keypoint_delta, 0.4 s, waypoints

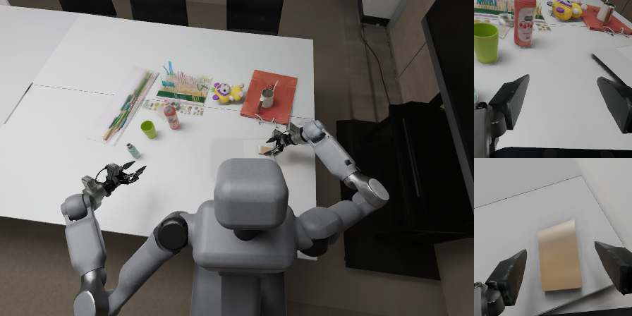R 167 1150 665, -63 76 14, 21 -1 98, 72. L -437 1010 494, 50 37 79, 87 -20 -45, 69. Camera 1206, 1 89 46, 100 -1 0

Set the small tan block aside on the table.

R496525500500500503498502494 L500500500496501502504499498
